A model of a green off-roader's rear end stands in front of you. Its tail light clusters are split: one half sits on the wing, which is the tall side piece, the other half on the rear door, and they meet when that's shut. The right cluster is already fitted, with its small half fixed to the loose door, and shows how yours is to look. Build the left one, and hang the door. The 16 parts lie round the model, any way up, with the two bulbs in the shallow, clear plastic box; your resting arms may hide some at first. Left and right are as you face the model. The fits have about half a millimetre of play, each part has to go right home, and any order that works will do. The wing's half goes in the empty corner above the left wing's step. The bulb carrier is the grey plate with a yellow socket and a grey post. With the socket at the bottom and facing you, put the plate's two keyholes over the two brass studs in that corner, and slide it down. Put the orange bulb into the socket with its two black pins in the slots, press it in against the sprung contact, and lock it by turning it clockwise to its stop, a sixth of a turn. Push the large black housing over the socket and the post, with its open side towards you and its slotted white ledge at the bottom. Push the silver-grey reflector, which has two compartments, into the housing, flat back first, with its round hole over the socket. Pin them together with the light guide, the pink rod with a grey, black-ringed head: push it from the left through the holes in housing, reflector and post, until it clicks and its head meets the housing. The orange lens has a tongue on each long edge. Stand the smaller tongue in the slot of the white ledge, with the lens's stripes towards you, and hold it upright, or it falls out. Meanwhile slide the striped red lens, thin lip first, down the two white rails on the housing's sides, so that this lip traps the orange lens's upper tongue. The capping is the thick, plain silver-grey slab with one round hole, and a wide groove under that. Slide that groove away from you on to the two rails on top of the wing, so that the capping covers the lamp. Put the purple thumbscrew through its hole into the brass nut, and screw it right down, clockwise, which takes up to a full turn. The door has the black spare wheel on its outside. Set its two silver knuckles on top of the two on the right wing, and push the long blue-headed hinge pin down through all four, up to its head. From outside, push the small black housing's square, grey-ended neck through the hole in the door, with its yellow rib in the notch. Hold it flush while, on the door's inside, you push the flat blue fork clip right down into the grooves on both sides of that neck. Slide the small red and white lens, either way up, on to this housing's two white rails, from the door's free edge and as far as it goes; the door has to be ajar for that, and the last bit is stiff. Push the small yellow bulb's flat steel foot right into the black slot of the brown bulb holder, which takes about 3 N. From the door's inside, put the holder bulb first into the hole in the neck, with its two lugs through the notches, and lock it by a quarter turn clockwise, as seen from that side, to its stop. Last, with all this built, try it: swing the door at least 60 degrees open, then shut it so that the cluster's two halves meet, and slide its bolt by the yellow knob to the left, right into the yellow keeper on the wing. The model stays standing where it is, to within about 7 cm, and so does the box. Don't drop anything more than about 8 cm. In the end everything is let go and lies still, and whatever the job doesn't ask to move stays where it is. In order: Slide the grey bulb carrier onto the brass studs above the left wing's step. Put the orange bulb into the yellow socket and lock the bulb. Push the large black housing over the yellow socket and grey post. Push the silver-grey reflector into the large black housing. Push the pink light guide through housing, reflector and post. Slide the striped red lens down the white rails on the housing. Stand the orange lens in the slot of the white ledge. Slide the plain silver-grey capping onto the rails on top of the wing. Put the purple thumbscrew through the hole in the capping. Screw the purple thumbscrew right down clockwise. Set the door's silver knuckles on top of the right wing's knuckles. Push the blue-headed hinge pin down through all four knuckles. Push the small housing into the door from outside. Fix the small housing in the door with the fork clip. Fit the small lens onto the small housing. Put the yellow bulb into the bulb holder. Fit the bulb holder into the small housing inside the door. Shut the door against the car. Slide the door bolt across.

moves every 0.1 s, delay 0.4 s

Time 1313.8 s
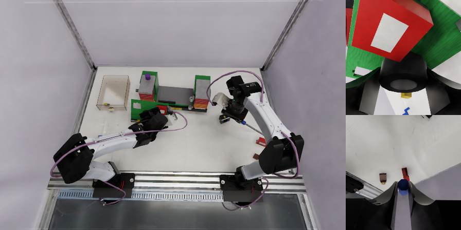C560 R583700356506598518547481586018 L472712366507551586537579450066

R473459519512497516490 L504472493523485494490
R470462522511496517490 L501478488521483492490
R470467522509496516490 L499484486518484492490
R467467524509495518490 L497501489514485491490
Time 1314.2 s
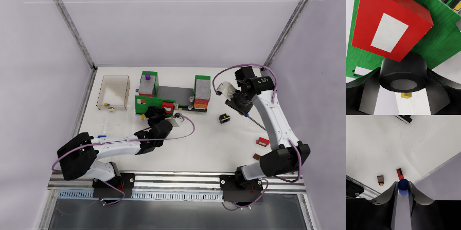C560 R579685362496594533550473582018 L480701367506526596538589474066

R465466525509494519490 L495516492510487491490
R467468523509494518490 L494522495507489492490
R466467523509493519490 L500524507505492493490
R466469521508493519490 L506520519504494493490
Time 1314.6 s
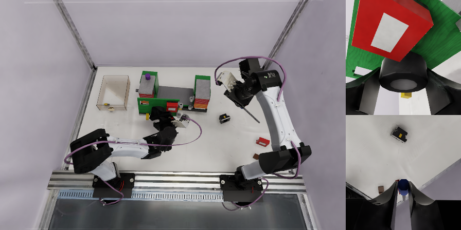C560 R572677367482590540551474582018 L485698365498509600542590493066

R466467522509493519490 L511518527504496493490
R463465523509491521490 L516516535503497493490
R460463523509489522490 L518514538503499494490
R465466521509490519490 L516510531503501495490
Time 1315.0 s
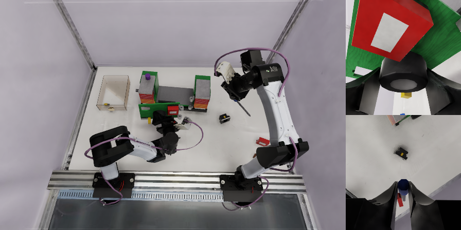C560 R563670373467584543550477584018 L486707365491506599544590499066

R463467520509489521490 L516509528503502495490
R460466519508488522490 L514508524502502496490
R455463522509485525490 L516507525502501496490
R453461526511483527490 L516507527502501496490
